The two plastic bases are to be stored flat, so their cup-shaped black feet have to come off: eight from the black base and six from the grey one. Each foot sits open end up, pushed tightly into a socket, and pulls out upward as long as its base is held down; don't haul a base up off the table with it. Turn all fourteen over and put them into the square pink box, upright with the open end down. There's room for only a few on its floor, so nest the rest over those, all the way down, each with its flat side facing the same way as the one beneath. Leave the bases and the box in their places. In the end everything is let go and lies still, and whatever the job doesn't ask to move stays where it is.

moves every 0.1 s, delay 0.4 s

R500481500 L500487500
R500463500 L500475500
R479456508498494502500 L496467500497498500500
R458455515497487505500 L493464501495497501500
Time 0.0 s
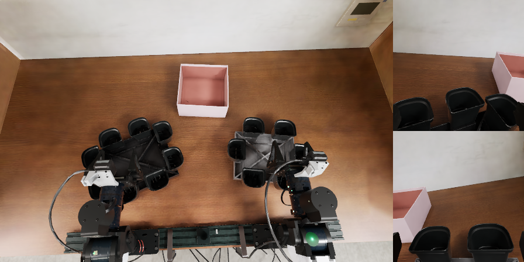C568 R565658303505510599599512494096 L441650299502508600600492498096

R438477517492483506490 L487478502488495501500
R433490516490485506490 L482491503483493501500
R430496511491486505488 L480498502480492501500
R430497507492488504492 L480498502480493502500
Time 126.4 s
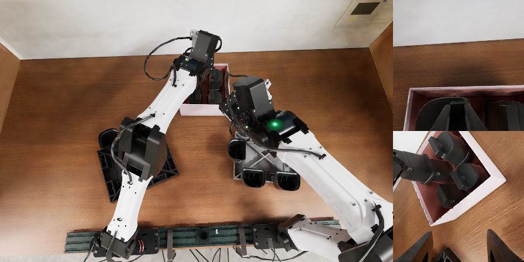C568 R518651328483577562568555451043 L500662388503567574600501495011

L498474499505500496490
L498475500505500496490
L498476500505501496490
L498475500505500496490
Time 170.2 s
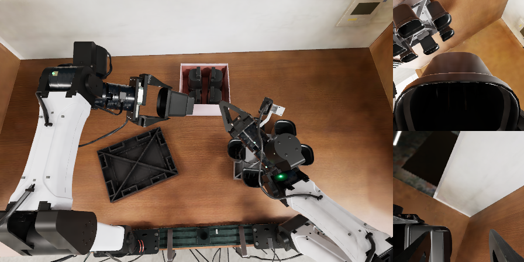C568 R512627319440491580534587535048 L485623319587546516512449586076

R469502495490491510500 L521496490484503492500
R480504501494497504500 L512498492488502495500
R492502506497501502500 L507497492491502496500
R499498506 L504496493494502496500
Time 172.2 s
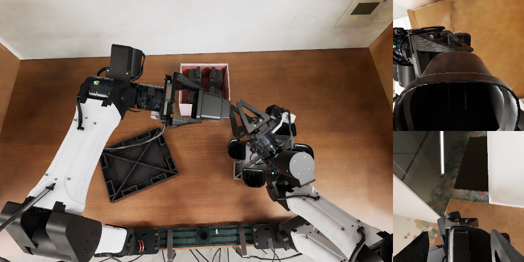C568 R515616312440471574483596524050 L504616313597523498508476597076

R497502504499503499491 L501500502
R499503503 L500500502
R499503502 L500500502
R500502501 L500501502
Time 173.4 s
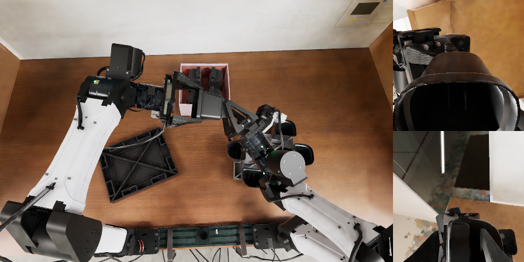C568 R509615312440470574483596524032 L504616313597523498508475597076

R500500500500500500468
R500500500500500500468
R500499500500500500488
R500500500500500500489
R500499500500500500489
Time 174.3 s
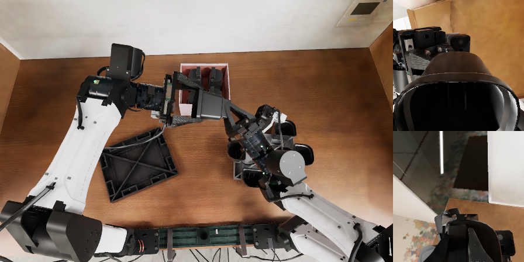C568 R509615312440471574483596524013 L504616313597523498508476597076

R500498499
R500498499
R508500506500502498490 L490497504500499500507
R517501514499504496490 L481493508500499499507
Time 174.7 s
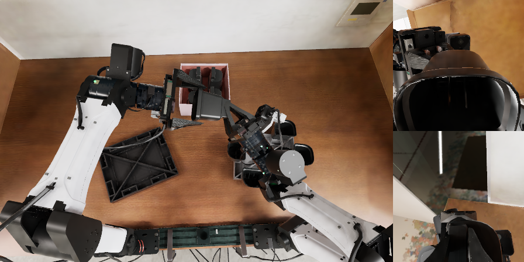C568 R509616312440472575484596523012 L504616313597523498508475597088

R508501537497509488490 L484498509512501510500
R495498557495513480490 L488503509525502520500
R491499573495519472490 L489507505535506529500
R496505583495525466490 L494509494534511533500
R503509586496529461490 L496511488533516535500
R503506577498524457490 L484517500536513538500
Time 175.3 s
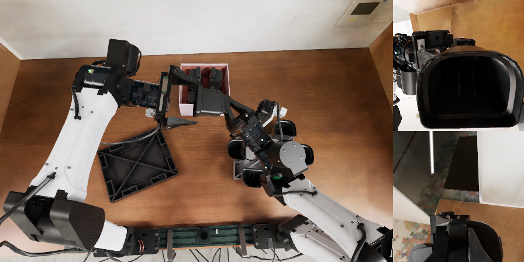C568 R508617318437481575492598519012 L500617316595531500508476597095

R502508568498517453490 L470528508535511542500
R499513562496511450490 L466535508532512544500
R498522555494506449490 L462536509531513545500
R499527551493502449490 L460538512530513546500
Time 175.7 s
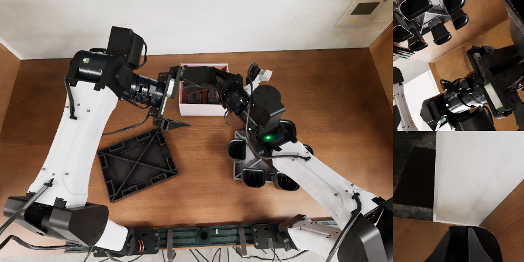C568 R503623344450514585531595502012 L498621315581558505529452583096

R502534544492498449490 L459535513527511545500
R505539539491496449490 L459529512525510544500
R509541528490493452490 L462520510521507537500
R511540521489491454490 L465514508517505531500
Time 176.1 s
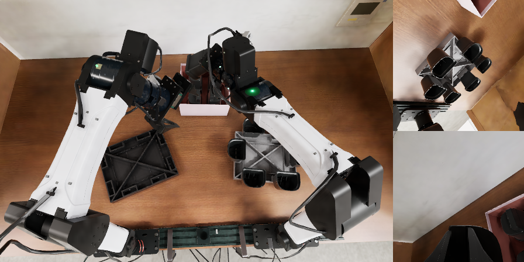C568 R503632364473546584573567487012 L492632318554582518560447560096

R510536512493493467490 L473505504511503521500
R507531509498495479490 L480499501507501514500
R505521503499498488490 L486495500505500508500
R505517501499500492490 L489494498504499505500
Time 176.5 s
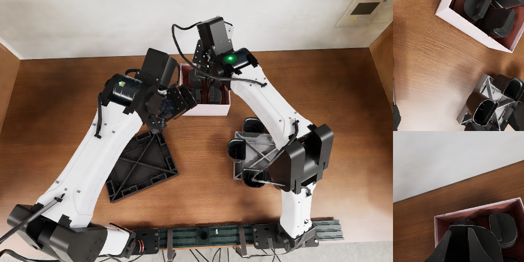C568 R506647373497568573597520485012 L484644323526591534583462540096

R504519499498501494490 L491495498503499503500
R503519499498501495490 L492495497503499503500
R502520498497501496490 L494495498503499502500
R502521498497501496490 L496497499
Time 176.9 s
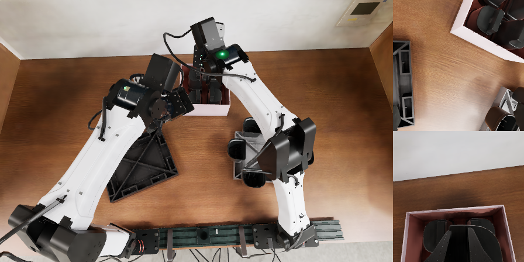C568 R509653376506570571600500491012 L480645324515591538589470536096

R502518498497501497490
R501514499498501498490
R501508500
R500503500
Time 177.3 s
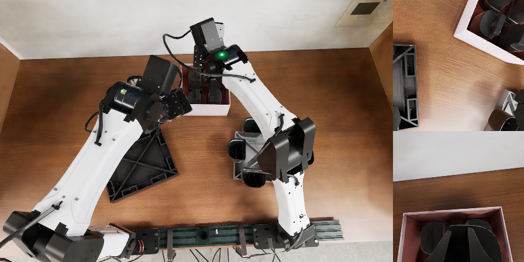C568 R510653376508570571600498491012 L478644323513590541589471535096

hold
hold
hold
R506490503505500501490
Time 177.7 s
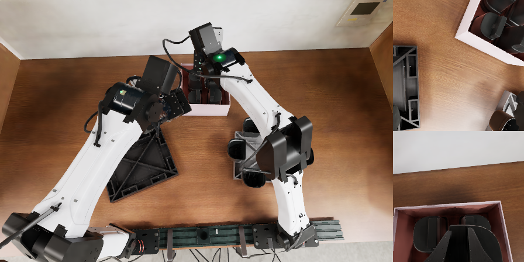C568 R510657375510571570599495491012 L478644323512590541589472536096

R513481505510500501490
R518479506512499500490
R521475506513499499490
R522474509513499499490
R523474510513499498490
R519477506509500499490
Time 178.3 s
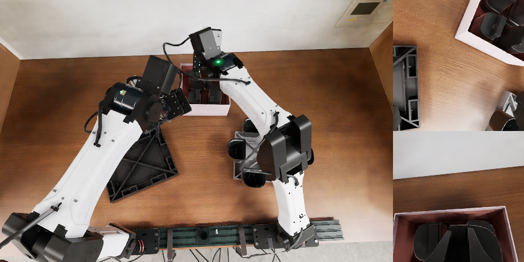C568 R510659378509567574600497491012 L478644323512590541589472536096

R514480502506500499490
R507483500504500500490
R502486499503499500490
R501492500
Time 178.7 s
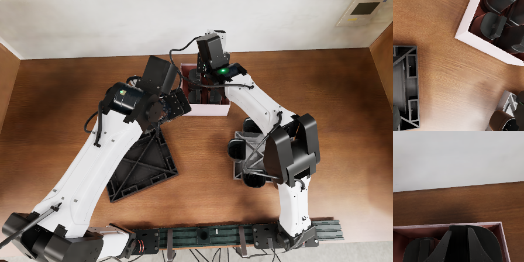C568 R513661382508558581600497493012 L478644323512590541589472535096

R502498502
R503497501
R503495501
R503494500
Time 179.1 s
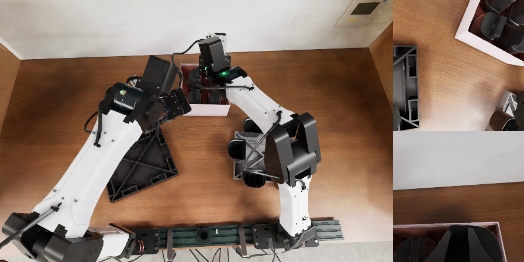C568 R514663382508557582600495493012 L478644323512590541589472535096

R503492501
R503492501
R503492501
R503492501
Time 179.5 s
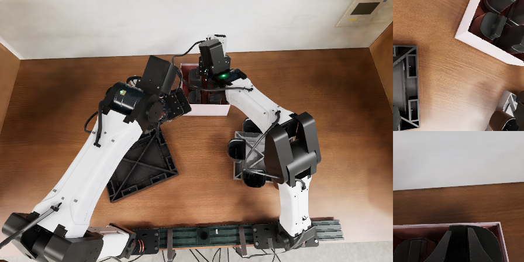C568 R514664382508556582600496493012 L478644323512590541589472535096

R503492501
R502492501
R501493500
R501493500
R500493500
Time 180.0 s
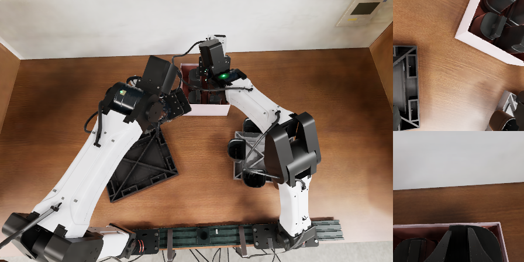C568 R514665382508556582600495493012 L478644323512590541589472535096

R500493500
R500493500
R500493500
R500493500
R500495500
R500497500
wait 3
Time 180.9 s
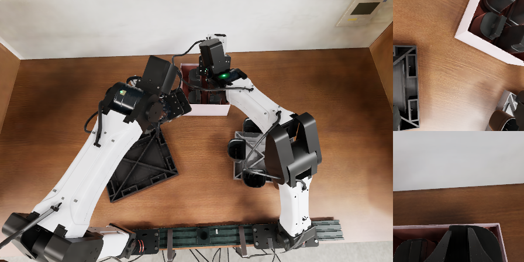C568 R514663382508556583600495494012 L478644323512590541589472535096

R500503500499500500490
R501506501
R501509501
R501512501
R502516500
R503520500497500499490
R503519500497500499490
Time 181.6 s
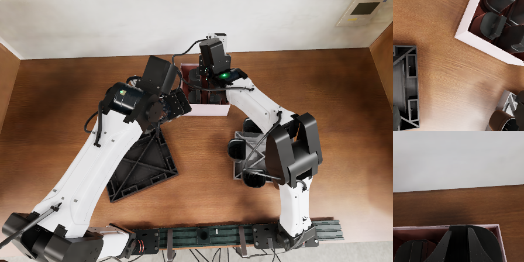C568 R514663382508555583600496493012 L478644323512590541589472535096

R502519500
R501523500497500499490
R500525499497500499490
R500527500497500499490
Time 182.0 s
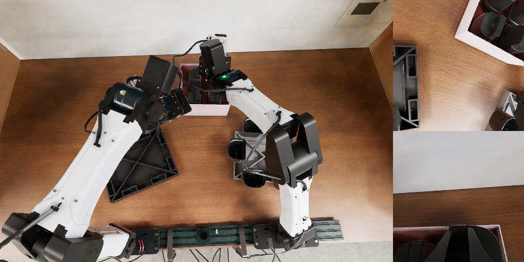C568 R514663383508554584600496493012 L478644323512590541589472535096

R500529499496500498490
R499529499496500498490
R499531499496500498490
R498534499495500498490
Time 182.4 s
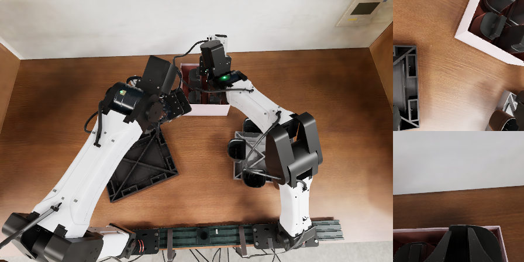C568 R514664383508553584600497493012 L478644323512590541589472535096

R498537499495500498490
R498538499495500498490
R498542499494500497490
R498544499494500497490
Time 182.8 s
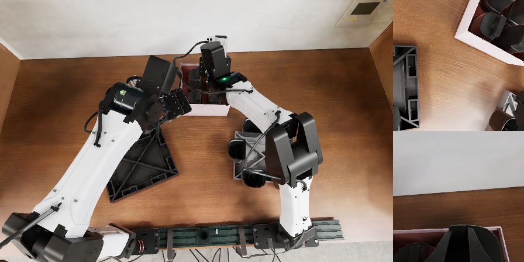C568 R514664383507552585600497493012 L478644323512590541589472535096

R498546499494500497490
R499543498494500497490
R500540498493500497490
R500537498494500497490
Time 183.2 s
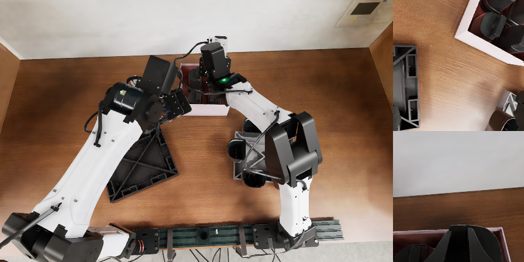C568 R514665384507551586600498493012 L478644323512590541589472535096

R499536498494500497490
R499536498494500497490
R500536498494500497490
R499533498494500498490
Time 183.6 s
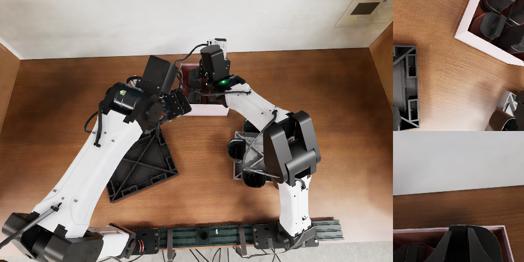C568 R514667384507551585600498493012 L478644323512590541589472535096

R500500500500500500490
hold
hold
hold
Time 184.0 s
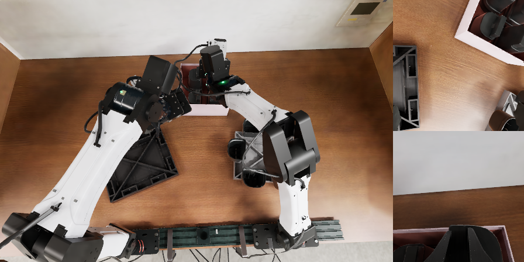C568 R514668384508551586600498493012 L478644323512590541589472535096

R500484500503500501490
R500466501506500503490
R500457501506500503490
R500448501506500503490
R500460499502500502490
R501472499499500501490
R500487499499500500490
R499497500500499501490
R498495501
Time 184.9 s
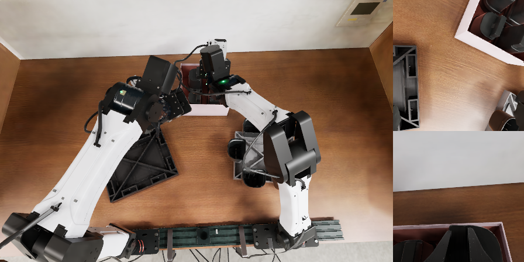C568 R515668383508553584600496493012 L478644323512590541589472535096

R498495501
R498495501
R498495501
R498495501
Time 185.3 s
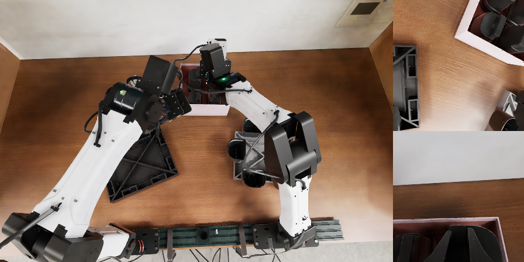C568 R515668382509557582600494493012 L478644323512590541589472535096

R498495500
R499495500
R499495501
R500496501
R500496500
R500496500
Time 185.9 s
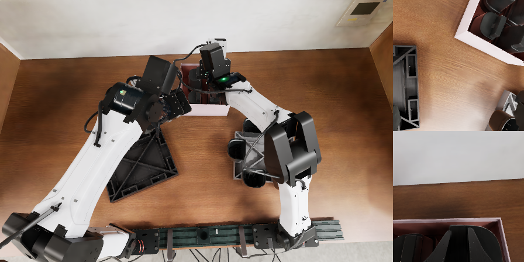C568 R515668382508557582600495494012 L478644323512590541589471535096

R500496500
R500496501
R500496501
R500496500
R500496500
R500496500
R500496501
R500497500
R500496501
R500496501
R500497500
R500496501
R500497501
R500497500
R501497498
R503497496502501501490
R502502496
R503512494498501499490
R504523494495501498490
R504528494495501497490
R503531494494501497490
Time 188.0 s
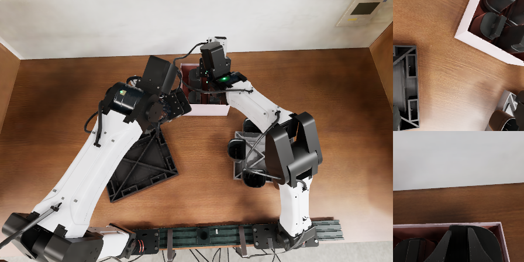C568 R514665382507554584600497494012 L478644323512590541589471535096

R503533494494501497490
R503534495494501497490
R503537495494501497490
R503538495493501497490
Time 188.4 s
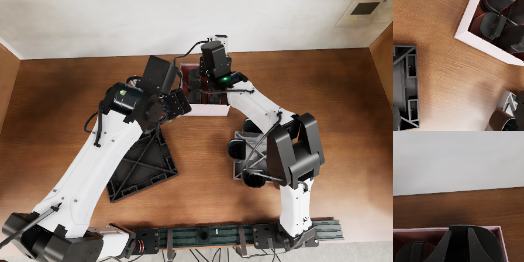C568 R514663383507553585600498494012 L478644323512590541589471535096

R502541496493501496490
R501543497493501496490
R501546498493501496490
R500548499493501496490
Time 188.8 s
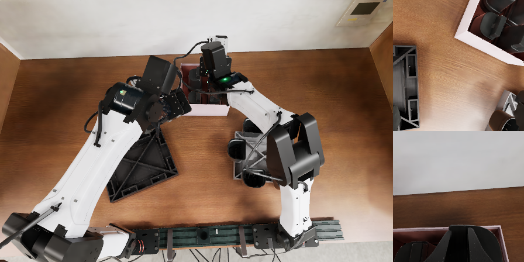C568 R514664383506552585600498494012 L478644323512590541589471535096

R500550499493501496490
R500547499494501497490
R501542499495501497490
R502541497494501497490
R502544496493501496490
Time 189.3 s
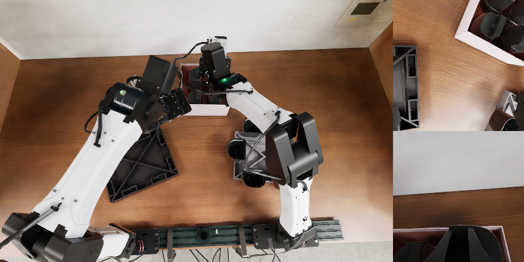C568 R514665383506552585600498494012 L478644323512590541589471535096

R503545495492501496490
R503545495492501496490
R503545495492501496490
R503540495493501496490
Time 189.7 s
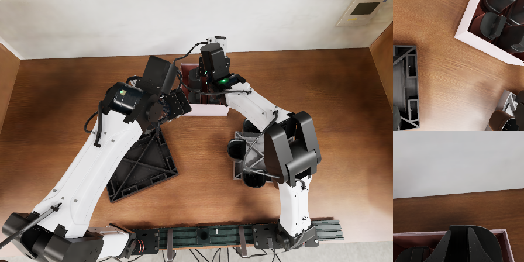C568 R513665384506550586600499494012 L478644323512590541589471535096

R502525496495500498490
R501507499
hold
R500502499
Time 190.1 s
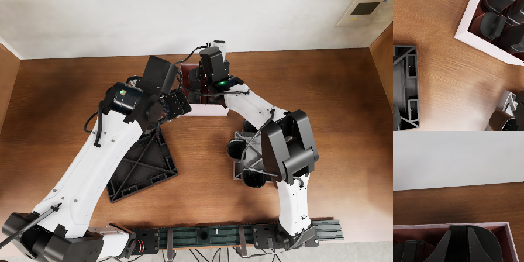C568 R514672383507554584600497494012 L478644323512590541589471535096

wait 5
R500501499500500500529 L506496501499501500500
R500501499500500499529 L512492502498502501500
R499463501504500501520 L522497500498504501500
R498422504508500504500 L529505500498505502500
R507405501506501505500 L531521493495505504500
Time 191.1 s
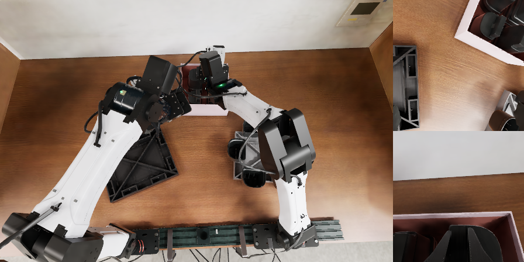C568 R514676383508556583600496493016 L478644323512590541589472535096

R515392499505501508500 L531530490494505505500
R532413484497502510494 L530532487495505506500
R548444472489504511494 L528533486495505507500
R554470461483506511492 L528533486495505507500
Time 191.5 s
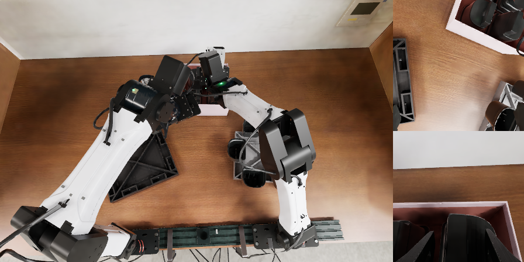C568 R516676380510561578599491494040 L486644321514591538592473530096

R551482456481507512494 L528532487496505507500
R545483452481507512492 L531525489497506507500
R544481451483508512494 L534518492498507506500
R543477452485509512492 L536515494498509506500
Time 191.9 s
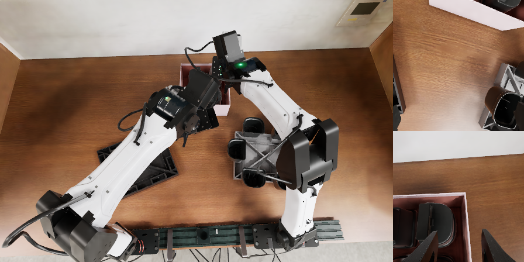C568 R528661370512574566599492491033 L498652315514594532595478523096

R544475452486510511494 L537513495498510507500
R542475452487511510492 L538513497497511507500
R541475451488511510495 L539514499496512508500
R537478448487512510500 L537513500496513507500
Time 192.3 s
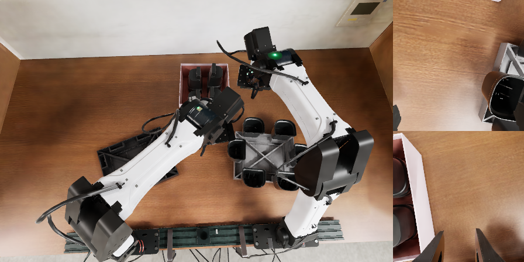C568 R546661350512592538598495481023 L509660310512596526598484514096

R535482445486512510500 L535513500497513506500
R524498450487510510500 L527514499497511505500
R515513456488508509500 L520516498498510504500
R504524472492504507500 L509518499498507503500
